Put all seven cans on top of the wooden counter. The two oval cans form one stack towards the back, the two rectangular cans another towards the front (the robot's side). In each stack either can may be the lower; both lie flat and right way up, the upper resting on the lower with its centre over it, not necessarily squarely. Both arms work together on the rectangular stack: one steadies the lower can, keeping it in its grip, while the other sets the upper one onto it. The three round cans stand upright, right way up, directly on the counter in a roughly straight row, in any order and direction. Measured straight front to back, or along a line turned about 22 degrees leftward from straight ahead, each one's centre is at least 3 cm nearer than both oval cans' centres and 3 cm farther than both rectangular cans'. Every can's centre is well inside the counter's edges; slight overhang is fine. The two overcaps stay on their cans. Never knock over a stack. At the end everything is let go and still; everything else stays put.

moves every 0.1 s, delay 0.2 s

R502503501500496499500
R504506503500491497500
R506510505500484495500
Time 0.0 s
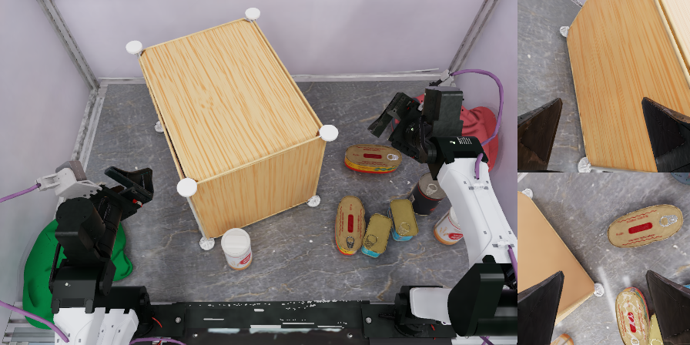C560 R567688384491565576585545472084 L428677351496520598582445515085

R508514507501478493500
R506515509502473492500
R505513510505469491500
R503510511507467491500
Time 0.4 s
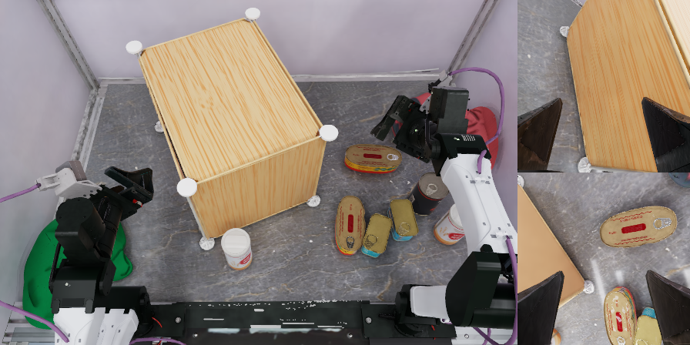C560 R570692384485567572589542479084 L428677351496520598582445515085

R503507512508466491500
R502504512510466491500
R502501514511465491500
R502498513512465492500
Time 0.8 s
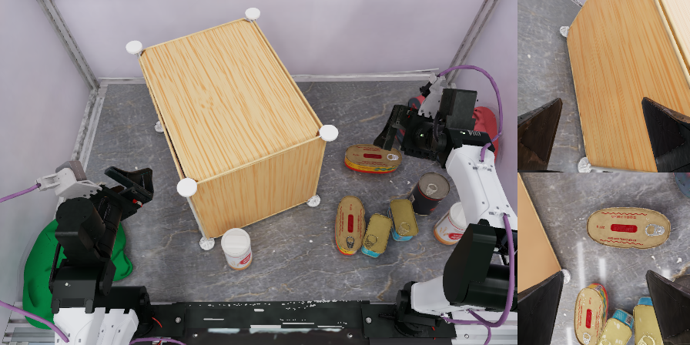C560 R573700385472570566593535502084 L428677351496520598582445515085

R502497512511465492500
R502499510511465493500
R501500507510465494500
R501500506510465495500
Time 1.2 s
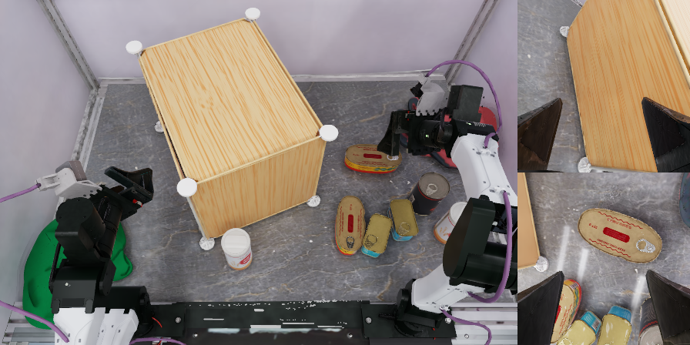C560 R576704388459569560591527530084 L428677351496520598582445515085

R501500505509465496500
R501499504509465497500
R500498503509465498500
R500498500509466499500
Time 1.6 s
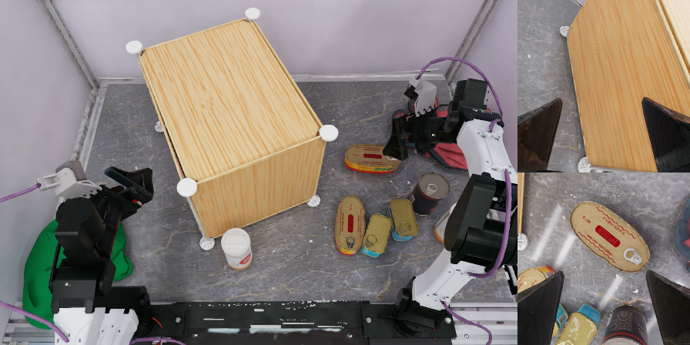C560 R579708391448569550580519557084 L428677351496520598582445515085

R500498499509466500500
R499499498508466501500
R499500498508466502500
R497502497507467503500
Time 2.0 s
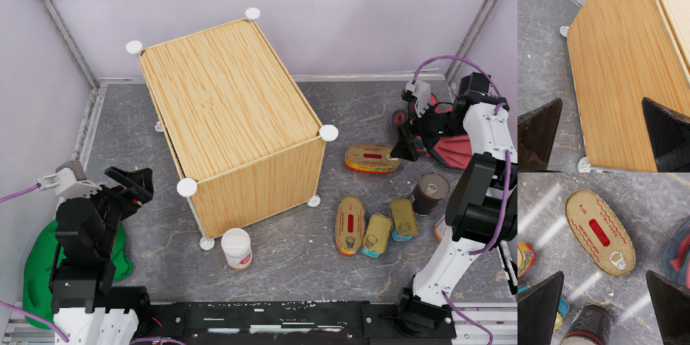C560 R582710393439570537561511579084 L428677351496520598582445515085

R496504495507467504500
R494506494505471505500
R492507493504476506500
R491506492503481507500
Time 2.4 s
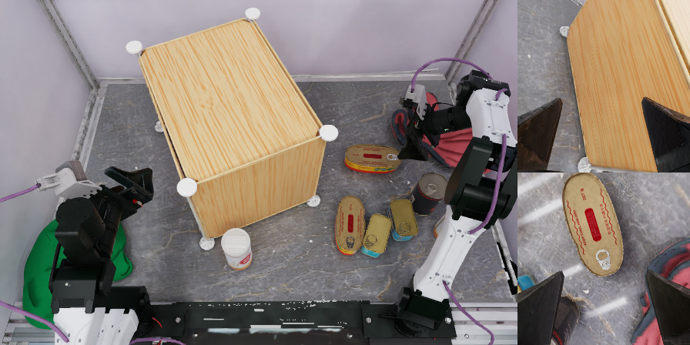C560 R585715396432570522535504594084 L428677351496520598582445515085

R491500492502487506500
R491497494502492506500
R491496496501495506500
R491497497500497506500
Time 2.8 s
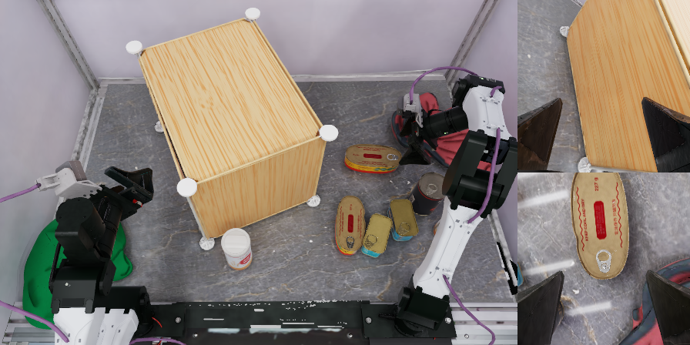C560 R584720395428569511517502598084 L428677351496520598582445515085

R490500496499498506500
R490502496498498506500
R490504496498498506500
R491504496498499506500
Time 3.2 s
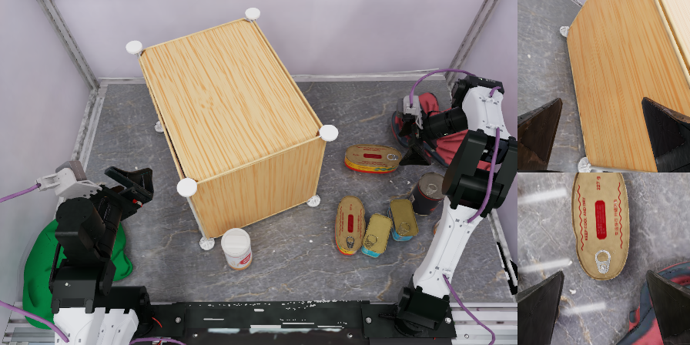C560 R584721395428569511514499599084 L428677351496520598582445515085

R491502496498499506500
R491500496498500506500
R491499496498500506500
R491499496498500506500
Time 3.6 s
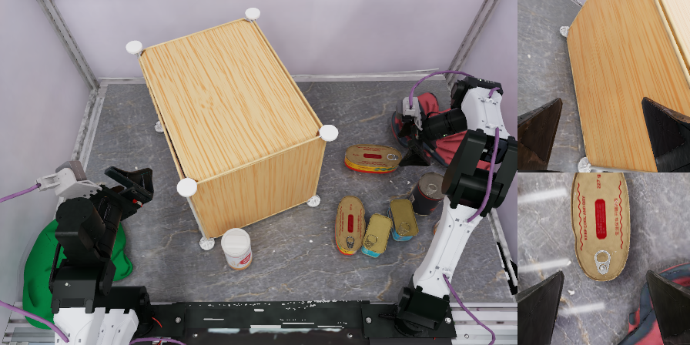C560 R584722395428568510513499599084 L428677351496520598582445515085

R491499495497500506500
R492499495497500505500
R493499495497500504500
R495498495498500503500
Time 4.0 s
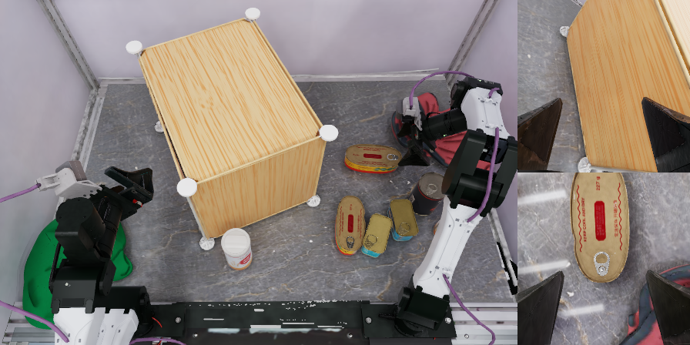C560 R584722395427567511513499599084 L428677351496520598582445515085

R496498496
R498498497
R499498499
R500498500
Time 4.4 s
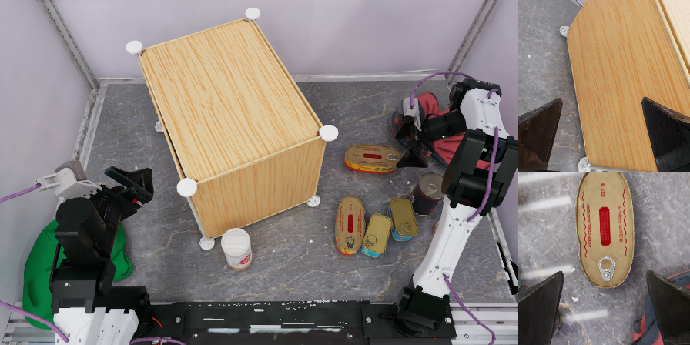C560 R582722394425565509513502599084 L428677351496520598582445515085

hold
R500498501
R500498501
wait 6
R501499501
R501499501
R501499501
R501502503500498499500
R500505505500496499500
R498511505500496499500
R496518505500497500500
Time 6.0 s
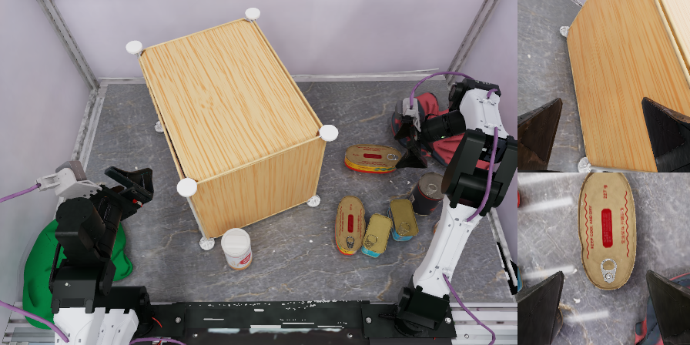C560 R582722394424565509513502599084 L428677351496520598582445515085

R494527502
R494532502
R493533502
R492530503
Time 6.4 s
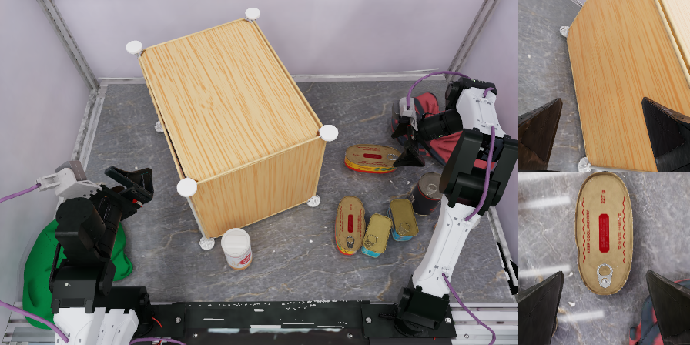C560 R580723395424565508510500599084 L428677351496520598582445515085

R492528504
R492526504
R493523504
R493522503497502500500
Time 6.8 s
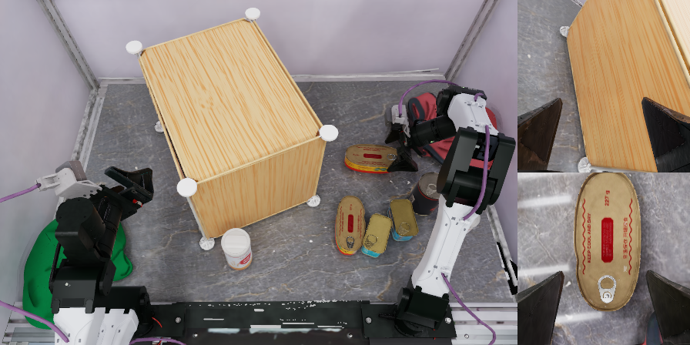C560 R577729395424565507508499600084 L428677351496520598582445515085

R493521503497502501500
R493518503497502501500
R494516503
R495516501497502501500
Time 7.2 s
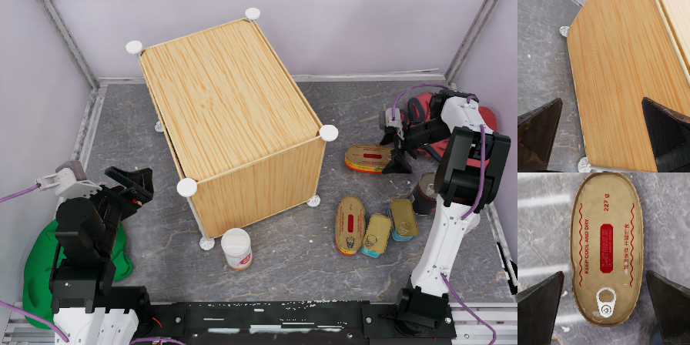C560 R575732395425565507508499600084 L428677351496520598582445515085

R496515501497502501500
R497514500497502501500
R498511501498501501468
R499510501498501501468
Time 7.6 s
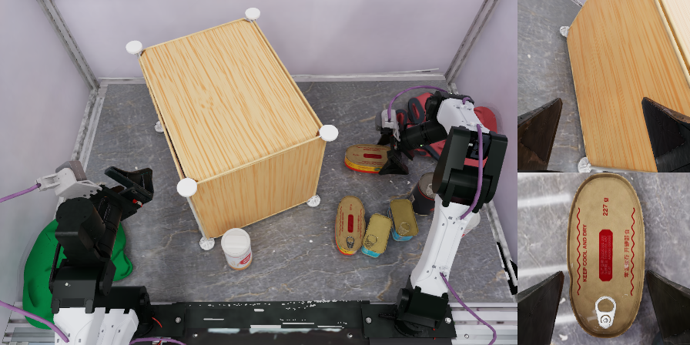C560 R573734396425566507509499600084 L428677351496520598582445515085

R499509500498501501476
R499509500498501501483
R499510500498501501483
R499509500498501501483
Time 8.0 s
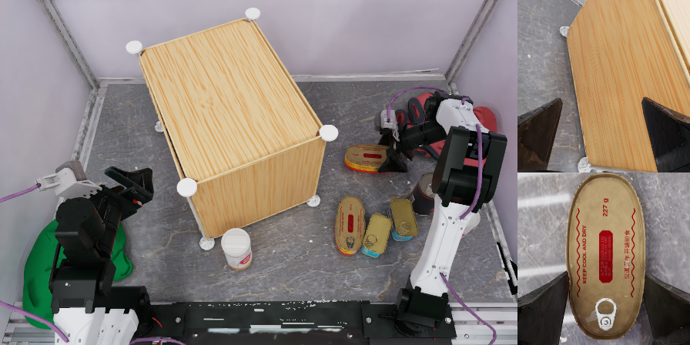C560 R573734396425566507509499600070 L428677351496520598582445515085

R494501500498503501490
R488493500498505501490
R479493498498508500490
R470494497498511498490
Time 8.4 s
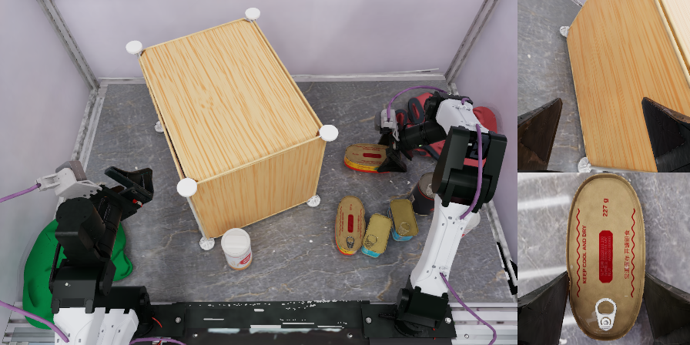C560 R573734396424564508511500599070 L428677351496520598582445515085

R465495497498512498490
R465496500499514498490
R470495504500515497490
R475495506500516497490
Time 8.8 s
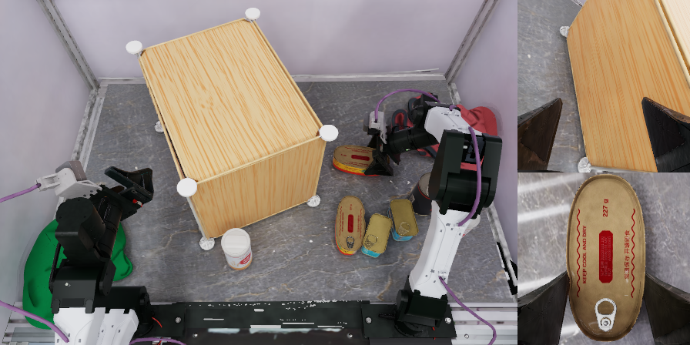C560 R563734394424563512518502598071 L428677351496520598582445515085

R477494507500516497490
R478492507501516497490
R481492506501515496490
R483492506501514496490
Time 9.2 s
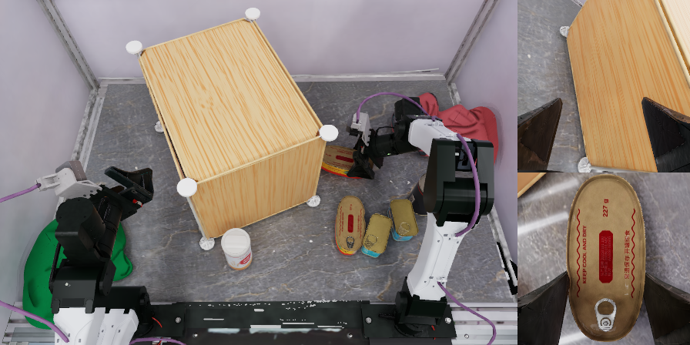C560 R553734393425563520528503596070 L428677351496520598582445515085

R486494506501513497490
R489497507502512497490
R494501506502511497490
R497504506501509497490
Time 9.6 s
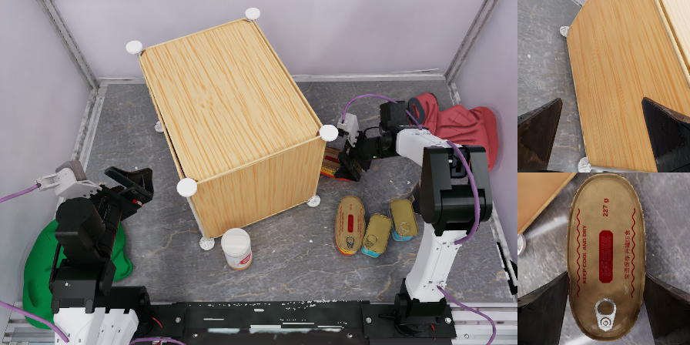C560 R545734392428564526537504593070 L428677351496520598582445515085

R501506505501507496490
R503509503500506496490
R505509502500505496515
R506508500499504495515
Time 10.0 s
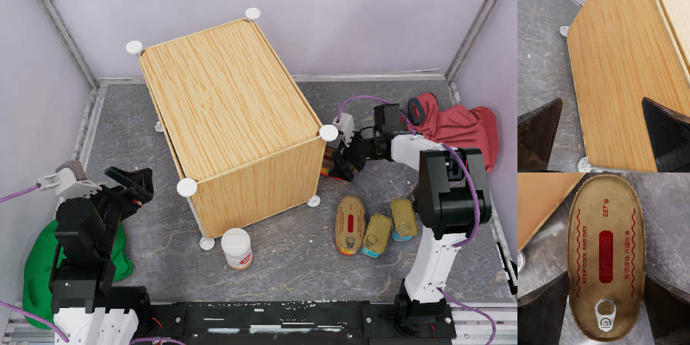C560 R542734393428563531542503591070 L428677351496520598582445515085

R507508499498504495514
R507503504500503496500
R506501505501503496500
R506500505501503497500
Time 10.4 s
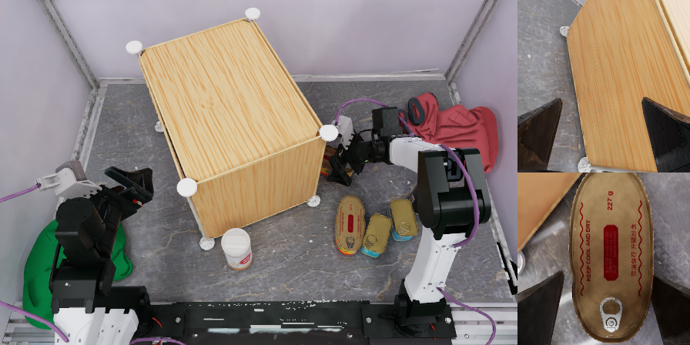C560 R542736392430564531543504590084 L428677351496520598582445515085

R505500505501502497500
R503496505504501503500
R502492504506501509500
R501491504509500515500
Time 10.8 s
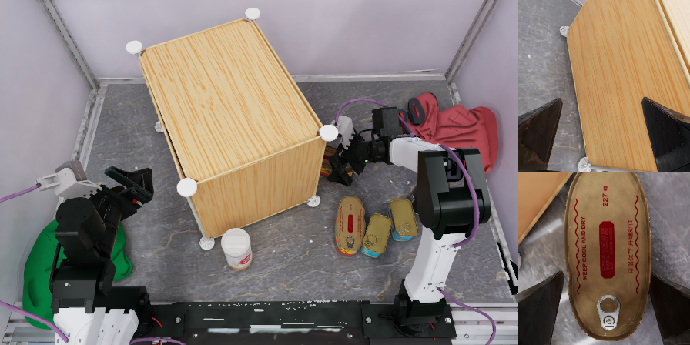C560 R543737392432565532545503589084 L428677351496520598582445515085

R499488504512500520500
R498486507514499521500
R497487507514499520500
R496489507512499516500
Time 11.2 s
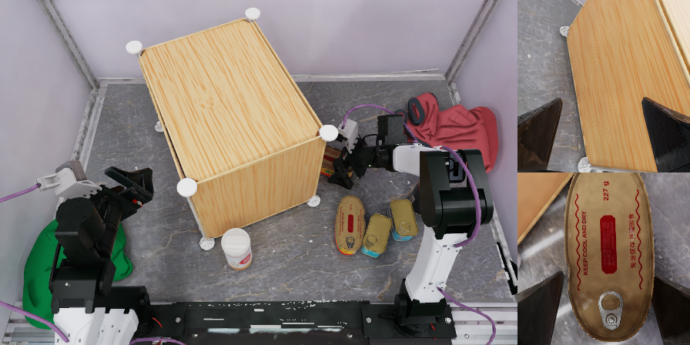C560 R544738392426557536546504589084 L428677351496520598582445515085

R496490507511498514500
R496491506509498511500
R497491504507497509500
R498492503505498507468
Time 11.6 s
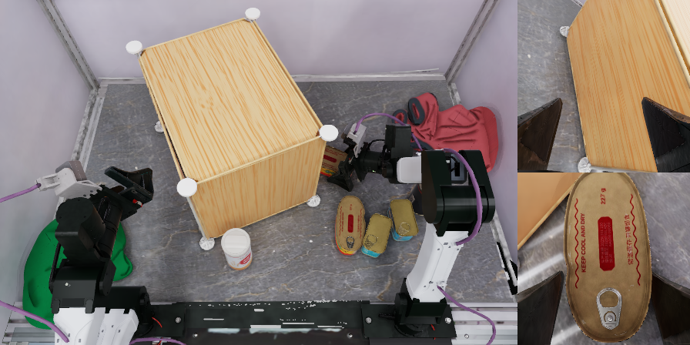C560 R543737393420544541547503588084 L428677351496520598582445515085

R499492502504498505468
R500492501504498504476
R500493501504498503486
R500493501503498503486
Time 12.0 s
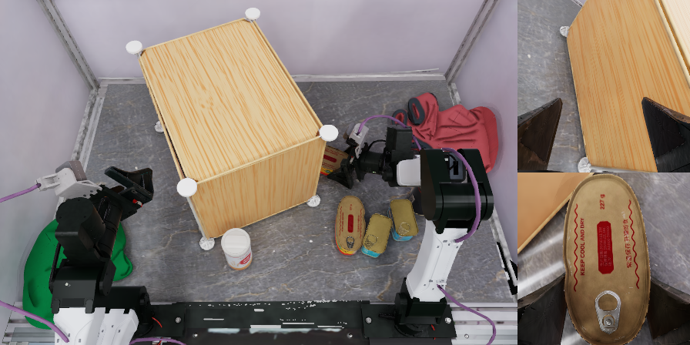C560 R543737393418540542547503588067 L428677351496520598582445515085

R500493501503498503486
R499488501503498503490
R499482502503498502490
R498472502503498501490
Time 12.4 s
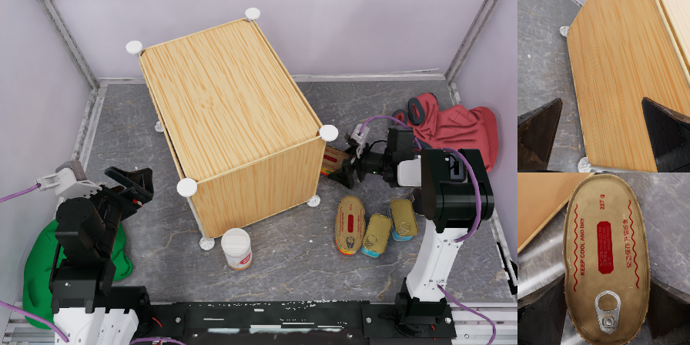C560 R543737393418538542547504588067 L428677351496520598582445515085

R499462502503498501490
R500453502504498501490
R501444505506498500490
R500448509508498500490
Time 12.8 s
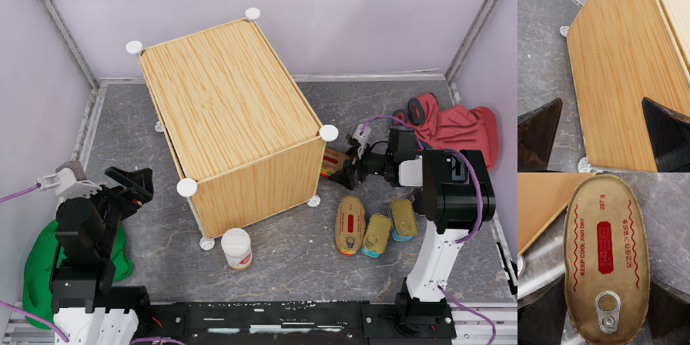C560 R543736391417539540546507588068 L428677351496520598582445515085

R499457510508498500490
R498468509508498500490
R498475507506498500490
R498475508507498500490
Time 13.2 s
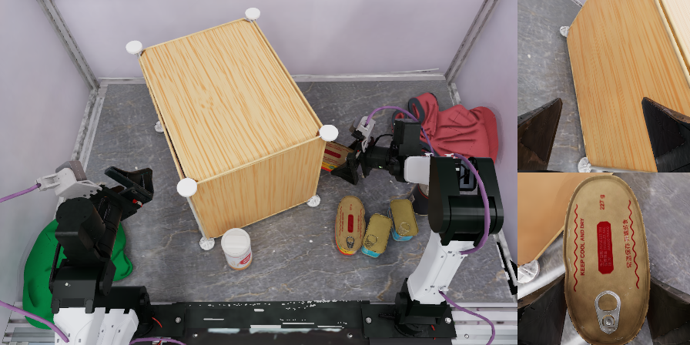C560 R544729391417539541547507588068 L428677351496520598582445515085

R498475509508498500490
R498475509508498500490
R498478508508498500490
R499486505506498500490
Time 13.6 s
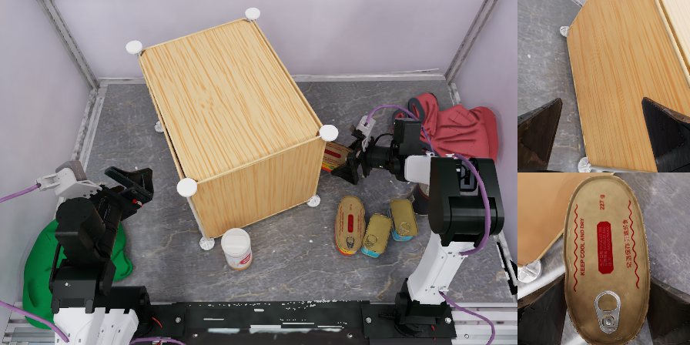C560 R544727391417539541547508588068 L428677351496520598582445515085

R499496502
R500504500
R500506500
R501506500
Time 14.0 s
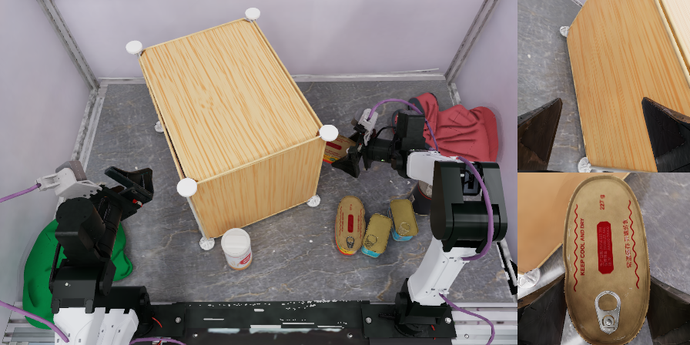C560 R544721393416535542545501589068 L428677351496520598582445515085

R500505500
R500505500
R500505499
R501505500
R501505500
R501505500
R500505499
R500503500
hold
